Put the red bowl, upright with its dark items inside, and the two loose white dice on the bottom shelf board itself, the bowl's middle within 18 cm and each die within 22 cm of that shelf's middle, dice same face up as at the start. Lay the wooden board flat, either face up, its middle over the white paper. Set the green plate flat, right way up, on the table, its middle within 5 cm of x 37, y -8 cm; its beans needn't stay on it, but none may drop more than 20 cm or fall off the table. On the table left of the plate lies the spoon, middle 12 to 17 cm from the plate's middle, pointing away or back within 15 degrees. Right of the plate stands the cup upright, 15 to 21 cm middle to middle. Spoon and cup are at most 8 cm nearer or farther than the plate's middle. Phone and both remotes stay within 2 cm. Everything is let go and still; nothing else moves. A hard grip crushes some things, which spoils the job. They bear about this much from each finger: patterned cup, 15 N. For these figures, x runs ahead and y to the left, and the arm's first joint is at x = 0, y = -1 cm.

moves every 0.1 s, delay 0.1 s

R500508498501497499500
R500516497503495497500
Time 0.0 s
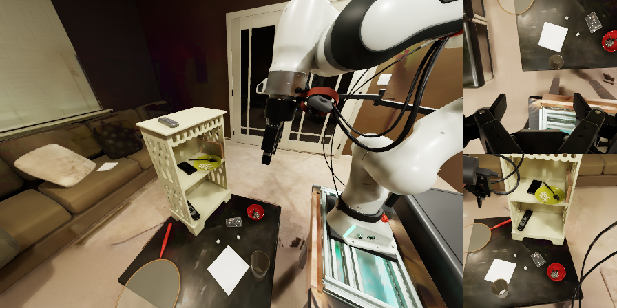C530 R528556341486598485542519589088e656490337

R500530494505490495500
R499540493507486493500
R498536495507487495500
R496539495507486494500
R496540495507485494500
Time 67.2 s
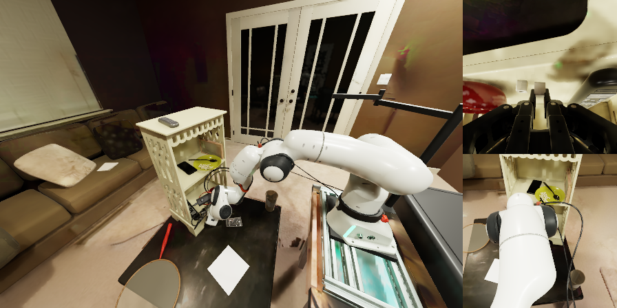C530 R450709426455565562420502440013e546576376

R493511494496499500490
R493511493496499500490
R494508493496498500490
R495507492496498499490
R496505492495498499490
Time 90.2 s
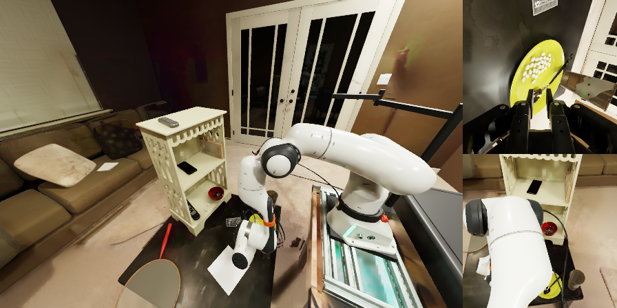C530 R536719388531562572501424565020e542565366

R507489519492473488500
R506489519492473488500
R507489519492473489500
R507489518492474489500
R508489517492474489500
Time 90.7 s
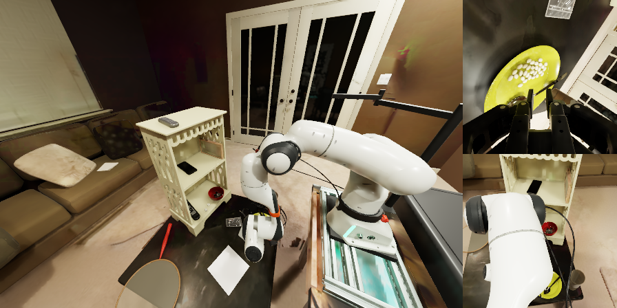C530 R538720396518564574468432566020e542562367

R508489516491474488500
R508490516491475488500
R508490516491475488500
R508490516491475488500
R509491515491475488500
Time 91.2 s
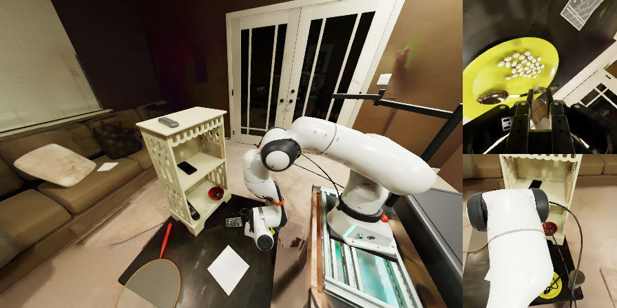C530 R541720403506569572438446557020e543558369

R509491514490475488500
R509492514490475488500
R509492514490476488500e505483511
R509492513491476488500e505484512
R509492513491476488500
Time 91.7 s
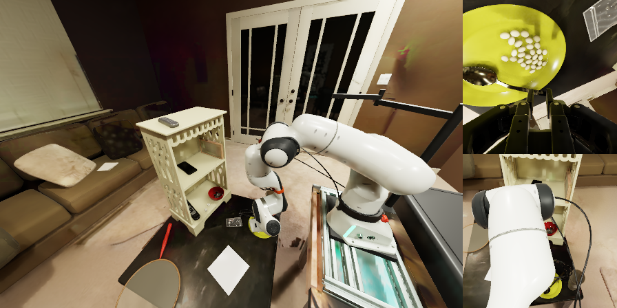C530 R544721411497576565415463539020e544556373

R509492512491475488500
R509493512490476488500
R510493512490476488500
R509494513490476488500
R507495513490477489500
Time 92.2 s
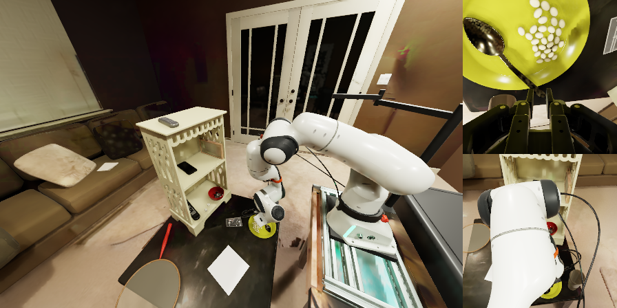C530 R548721418491583556403481513020e545555377

R505496511491479490500
R503497508492483492500
R502497505493485493500e511493524
R501497503494487494500e512493525
R502497503494487495500
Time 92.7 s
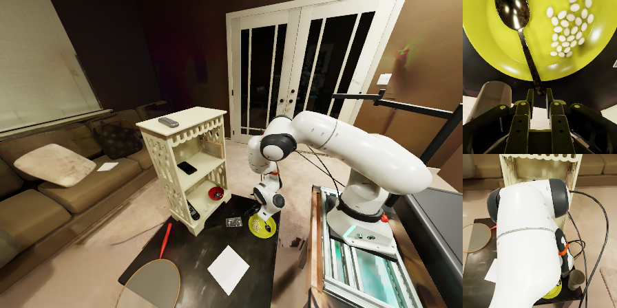C530 R550721423491587548401494491020e547554382

R501497501494489496500
R500497501493490496500
R499497500493490496500e516491528
R497497499494493498500e515491525
R497496497495496500500
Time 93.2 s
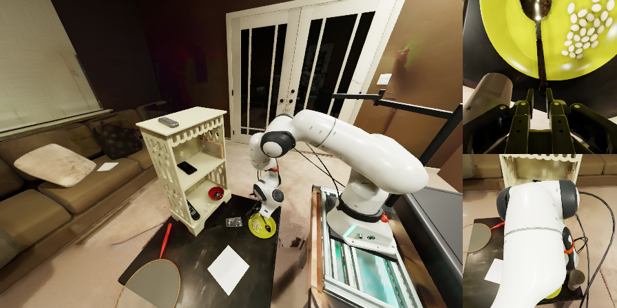C530 R552721426492590543402501478020e550554387

R497495496496498501500
R496495494497498501500
R495495492497498501500
R495495492497498501500
R497495494497499501500
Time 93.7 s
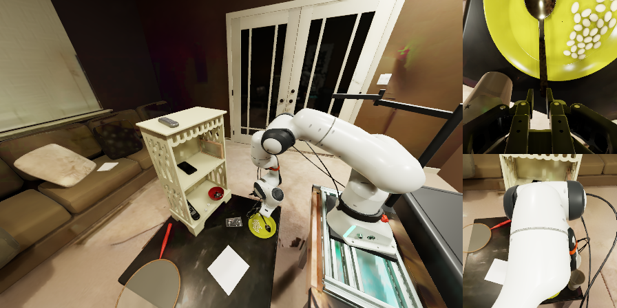C530 R552721426491591541403502476020e552554391

R499495497
R502496499
R503497499
R503499499
R502500498
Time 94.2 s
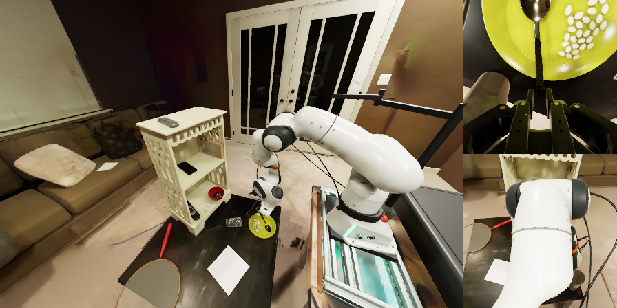C530 R551720426491592539403500476020e553552392

hold
hold
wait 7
R499504499
R500508497501499501500
R501515492501497501500e504511509
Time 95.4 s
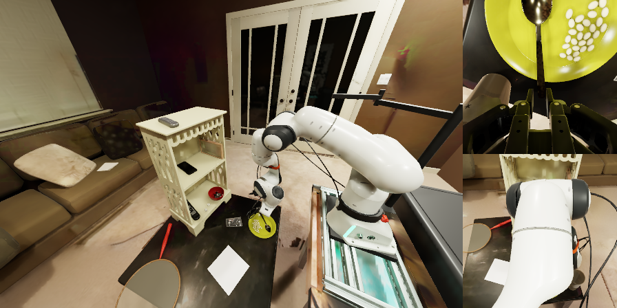C530 R551720425491592539403500476020e553552392

R503523488501496500500e505518511
R506530485500496500500
R508533486500497499500
R508532489
R505531492e509527516
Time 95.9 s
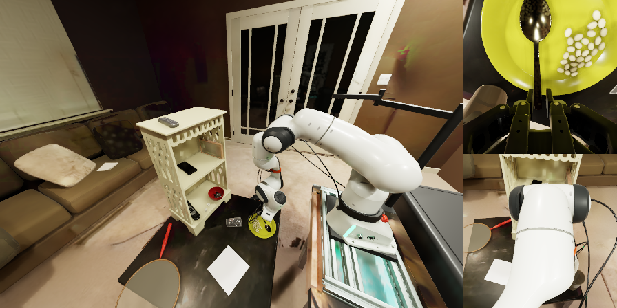C530 R552725420488591539404499472020e553556394

R503528495e510525517
R503526498
R504522501
R503519501
R502515501e508514511
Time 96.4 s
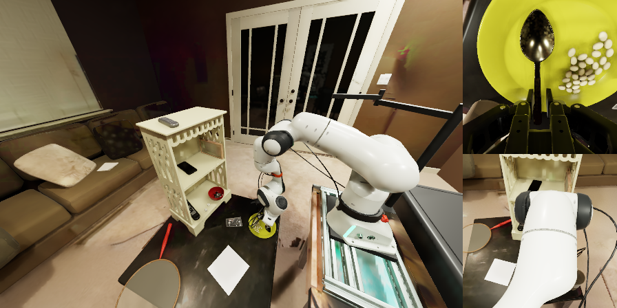C530 R553732417487592538404499470020e555561396

R502513501e507512510
R503511501
R504510502
R503510502501501498480
R503510502501501498480
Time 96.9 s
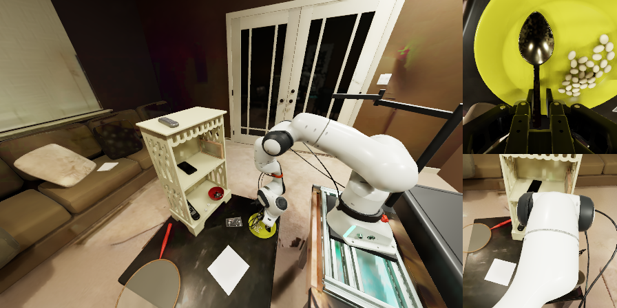C530 R552733417487592538405499470018e556562398

R503509501501500499483
R502508501500500499491
R502508501500500500491
R502508501500500500491
R502507501
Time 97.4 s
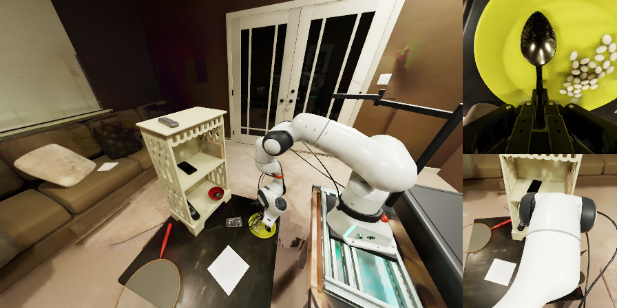C530 R553733417488591539404500471009e556562399

R502507501
R502507501
R502507501
R502504501
R502500501
R502493501
R502485501
R502477501e507477508
R502470500e509469509
R502468500
R503468500
R503474500
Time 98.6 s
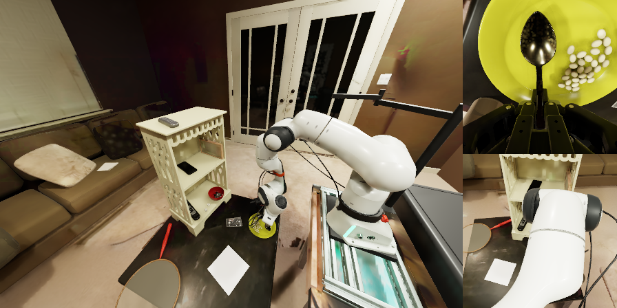C530 R552729418488592538404500471009e558559401

R503480498
R502485497
R502488497
R502489498
R502489499
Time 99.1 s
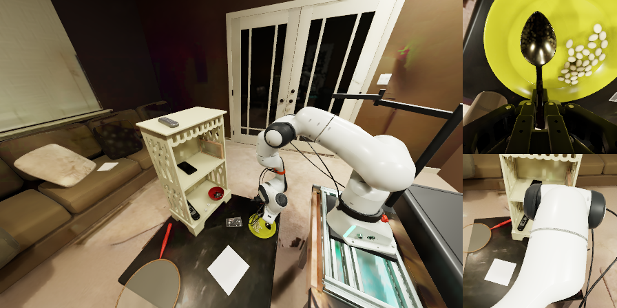C530 R553726418488592538404500471009e559556401

R502490499
R501492500
R500495500
R500498500
hold
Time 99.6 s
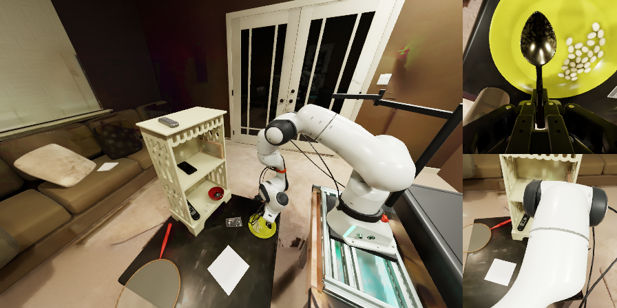C530 R553723418488591539404500471009e559553401

R500502500
R500502500
R499502500
R499502500
R499502500
R499502500
R499502500
R499502500
R496502494500497499491
R493502488501493498491
R488502476501487497491
R484503466501482496491e485502480
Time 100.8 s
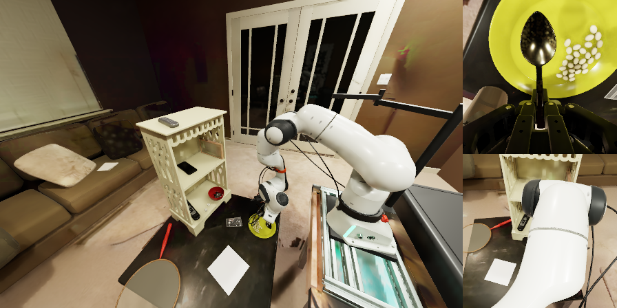C530 R552723416487591539406501467009e558553400

R481502459502479495491e483501475
R481502456502477494491
R488501467502482495491
R488501468502481496491
R487501467502480495491
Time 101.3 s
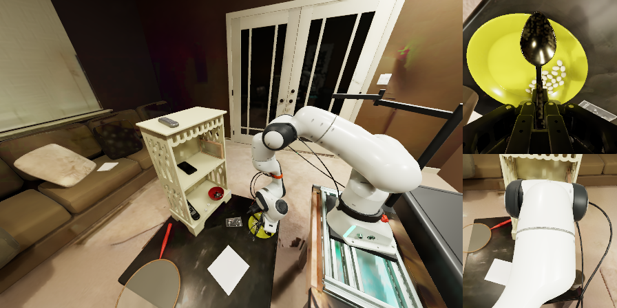C530 R544724402483592536417507444009e552553391

R490501474502484496491
R488501470502483496491e491501481
R486501465502480495491e490501478
R490501472501484496491
R489503470502483495491
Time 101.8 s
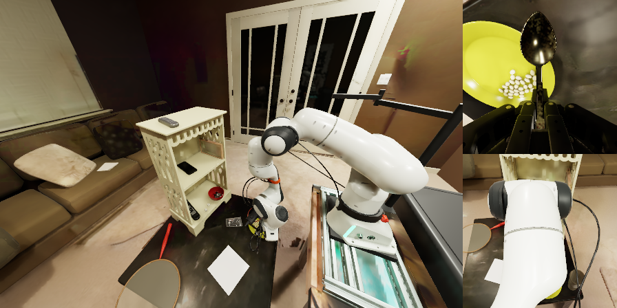C530 R538724390479592534433512426009e547553382

R487504469502482495491
R490504475501485496491
R490512477500487497491
R492518482500489497491
R495518488500493497491
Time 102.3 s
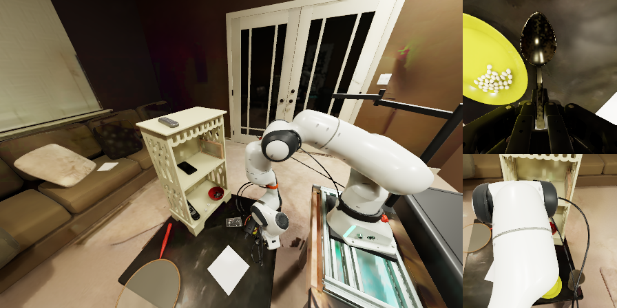C530 R533724379476592532450517415009e544553374

R498522493499496497491e499522502
R500523496499498498491e500522506
R500522498
R501520499
R500519499
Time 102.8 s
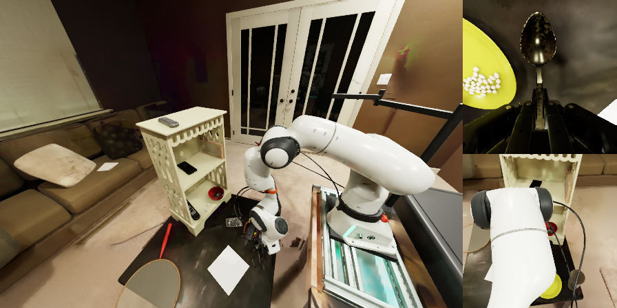C530 R532729377476592531455518413009e543558372

R500517500
R500517500
R500514500
R500513500
R500512500
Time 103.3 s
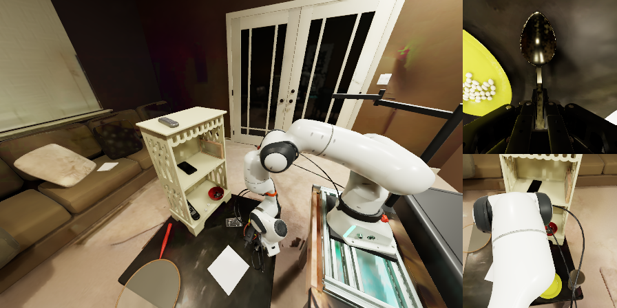C530 R532733377476592531455518412009e543562372

R500510500
R501508500
R501507500498500499514
R501506500498500499511
R501506500498501499511
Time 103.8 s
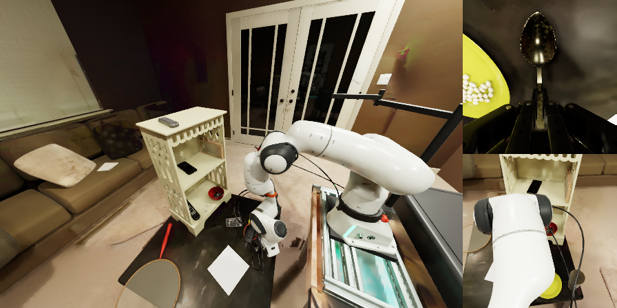C530 R532734377476592531456518412013e543564372

R502506500
R502505500
R502504500
R501503499
R500501498
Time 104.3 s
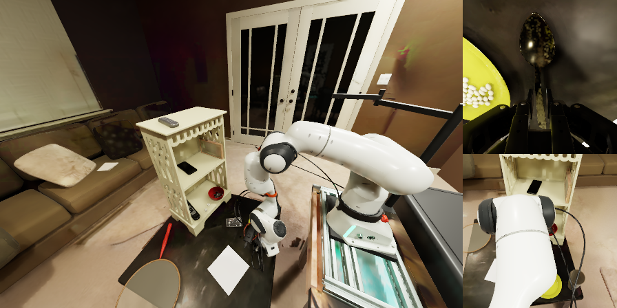C530 R532736377477592531454518413020e544565374

R500500497
R499499498
hold
hold
hold
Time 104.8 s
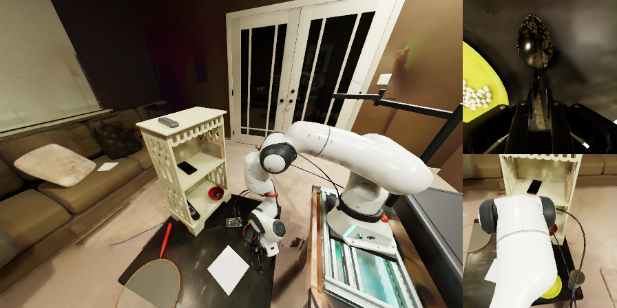C530 R532736377478593530454517413020e544565374

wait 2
R500491500
R500484500
R499469502
R499455503501499500500
R496441511504498501524
R493432518506498501524
R489426529510497502522
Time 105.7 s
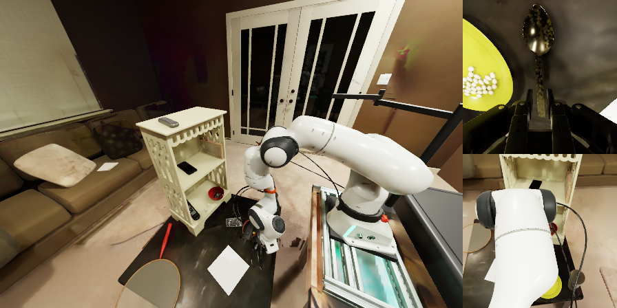C530 R530728378477593530456517412027e544557374

R486424537513497502512
R484424542515497502500
R483425544516497502500e515437484
R483426545516497502500e518441485
R483427546516497503500
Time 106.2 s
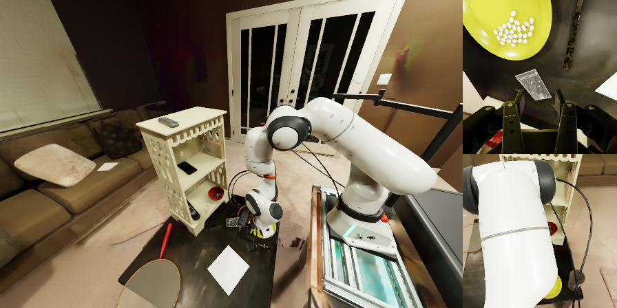C530 R522705392472587541460528413044e547537369

R484428548516497503500
R484428547517497503500
R483428546517497504500
R482428545517497504500
R482428545517498504500
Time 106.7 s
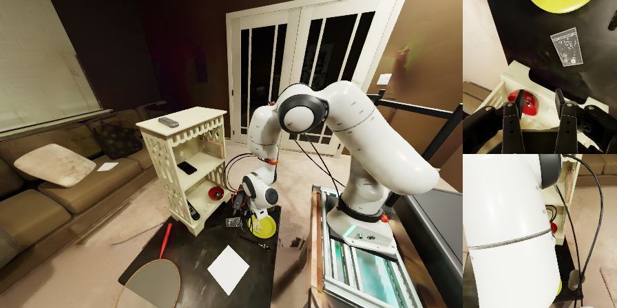C530 R512682409467578553465542416044e553522367

R483429546518498504500
R483429546518498504500
R483430545517498504500
R484430545517498504500
R483430545517498504500
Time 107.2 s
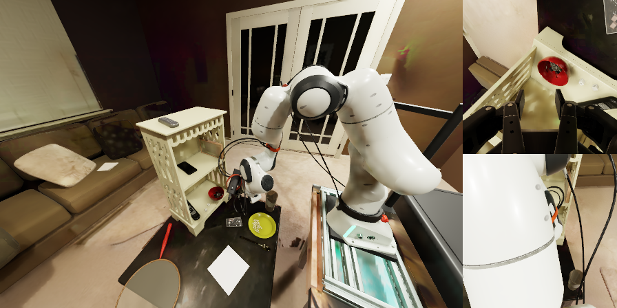C530 R503659427460566564468556423044e560511365

R483430545517497504500
R481431544517497504500
R479432544517496504500
R476432544517496504500
R476432545517495505500
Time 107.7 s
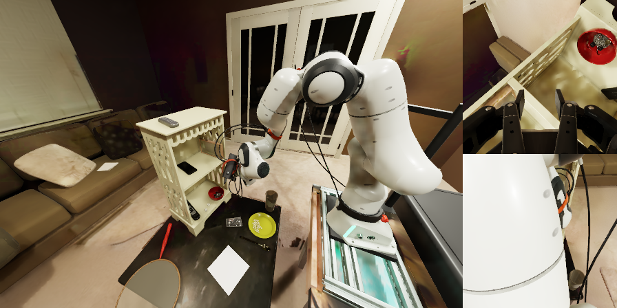C530 R495636444456551573469568434044e568503365

R475433545517495505500
R476436543516495504500
R478439541515496504500
R482449534513497503500
R486459528511498503500
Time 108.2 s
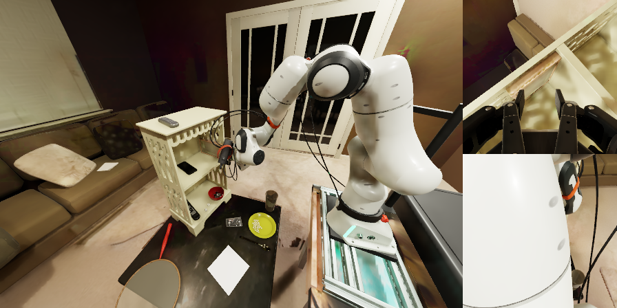C530 R486615460449536578470578445044e571500366

R492473518507499502500
R496483510505499502500
R499489506504499502500
R500492504503500502500
R501492504503500502500
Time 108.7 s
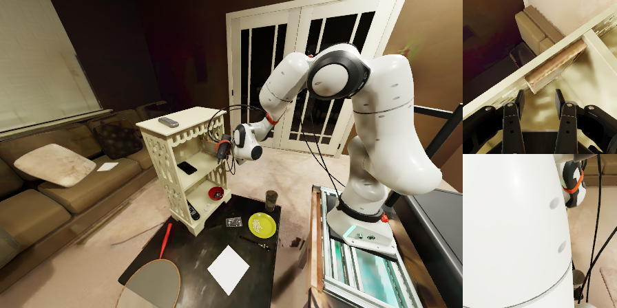C530 R483608464447531579470580448044e572500367

R501492504503500502500
R501493503
R502495502
R502497500
R502499498
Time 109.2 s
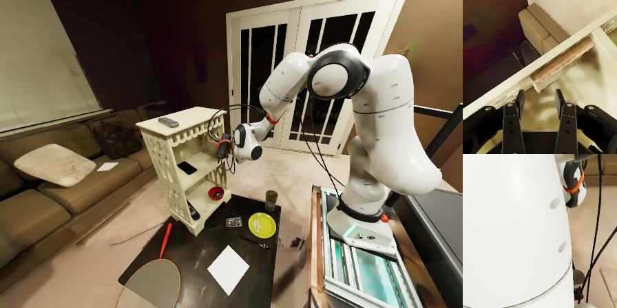C530 R482606466447529580470582451044e572500367

R501499497
R501500497
R501500498
hold
hold
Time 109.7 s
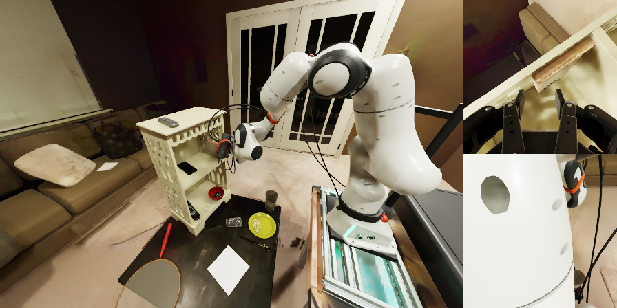C530 R483606466447528580469581451044e573499367

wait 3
R497501502
R494501504
R487502508
R481502512
R475504516
R472509519
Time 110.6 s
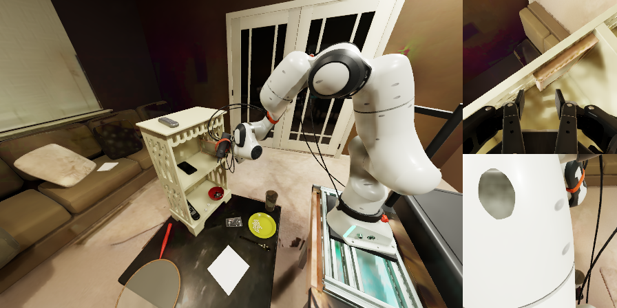C530 R481604466446527580468581451044e573500367

R477512515
R477516515498501498500
R478517514497501498500
R480516512497501498500
R483517512497501498500
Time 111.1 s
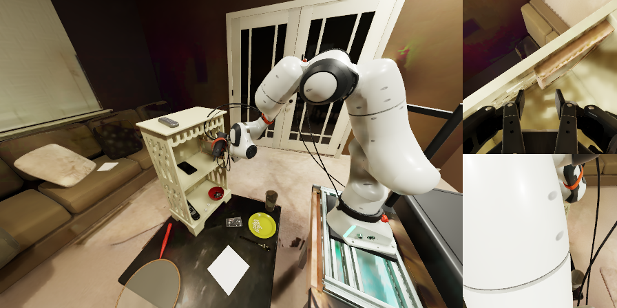C530 R475604471446525580468582452044e569503369

R485517510497502498500
R487517509497502498500
R489518508497502498500
R490519508497501498500
R492518507496501498500
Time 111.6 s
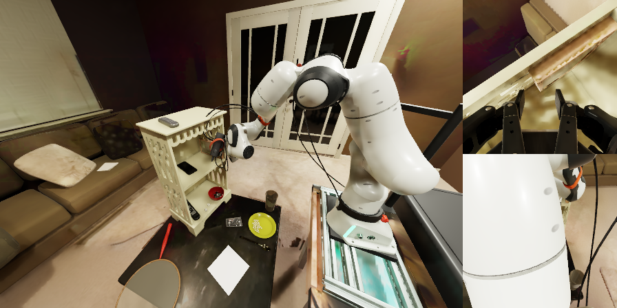C530 R473606473446525580468582452044e566506370

R492517506496501498500
R492516505497501499500
R492514504497501499500
R492513503497501499500
R493512503497501498500
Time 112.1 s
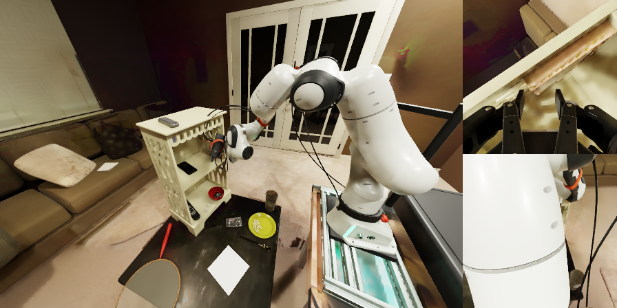C530 R472609474446526580468582452044e565508371

R493511503498501498500
R493510503498501498500
R493510502498501498500
R494509503
R496507503
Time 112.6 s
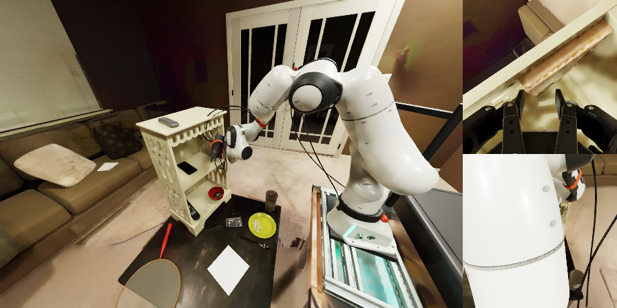C530 R471610474446527580468581451044e564509371

R499504503
R501502502
R502502500
R502502499
R502502499
